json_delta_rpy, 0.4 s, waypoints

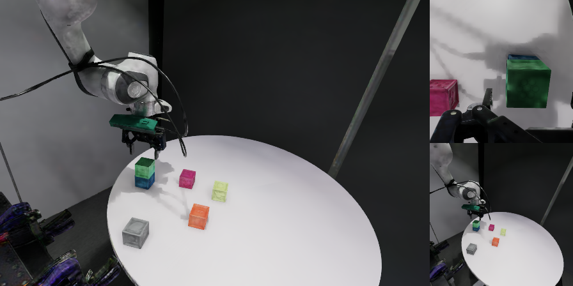R 546 75 135, -1 -1 -100, -46 89 0, 88. Camera 120 -480 573, 75 47 -46, 59 -80 13

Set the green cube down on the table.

{"arm": {"position": {"x": 6.6, "y": 2.5, "z": -47.1}, "rotation": {"roll": 0.2, "pitch": -0.2, "yaw": 0.1}, "grip": 1.00}}
